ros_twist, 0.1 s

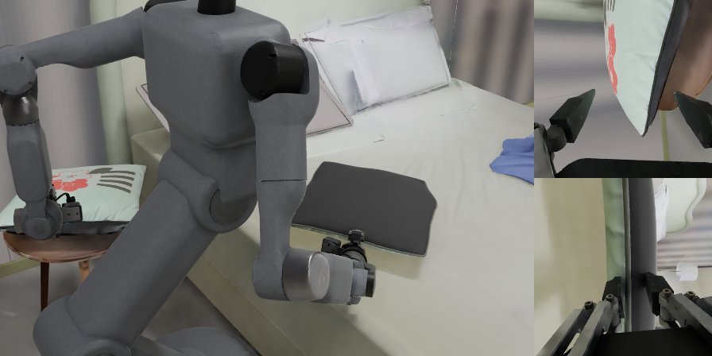R 388 -25 65, 70 68 -19, 14 13 98, 26. L -242 524 84, 32 85 -41, -15 -38 -91, 87. Camera -640 -1130 999, 49 74 -46, 83 -56 0

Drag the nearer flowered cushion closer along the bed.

right_twist: {linear: {x: 0.001, y: 0.000, z: 0.004}, angular: {x: 0.00, y: 0.00, z: 0.00}}
right_gripper: {position: 0.024}
left_twist: {linear: {x: 0.000, y: 0.000, z: 0.000}, angular: {x: 0.00, y: 0.00, z: 0.00}}
left_gripper: {position: 0.088}
